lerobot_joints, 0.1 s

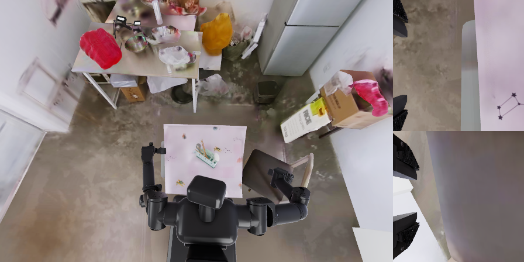R joints -24 -69 69 -79 2 55 29, 243 -715 480, -4 -59 -80, 86 -43 27, 51. L joints -26 26 -179 56 103 -6 -64, 453 465 528, 24 20 -95, -96 -6 -26, 82. Camera 30 36 1889, 43 3 -90, 4 -100 -1
{"right_j1.pos": -24.2, "right_j2.pos": -69.4, "right_j3.pos": 68.8, "right_j4.pos": -78.5, "right_j5.pos": 1.7, "right_j6.pos": 54.6, "right_j7.pos": 29.0, "right_grip.pos": 62, "left_j1.pos": -26.5, "left_j2.pos": 26.0, "left_j3.pos": -179.3, "left_j4.pos": 56.1, "left_j5.pos": 102.7, "left_j6.pos": -6.2, "left_j7.pos": -64.3, "left_grip.pos": 100}

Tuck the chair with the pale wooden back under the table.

{"right_j1.pos": -23.8, "right_j2.pos": -68.7, "right_j3.pos": 70.1, "right_j4.pos": -76.2, "right_j5.pos": 3.4, "right_j6.pos": 51.8, "right_j7.pos": 28.4, "right_grip.pos": 61, "left_j1.pos": -26.5, "left_j2.pos": 26.0, "left_j3.pos": -179.3, "left_j4.pos": 56.1, "left_j5.pos": 102.7, "left_j6.pos": -6.2, "left_j7.pos": -64.3, "left_grip.pos": 100}
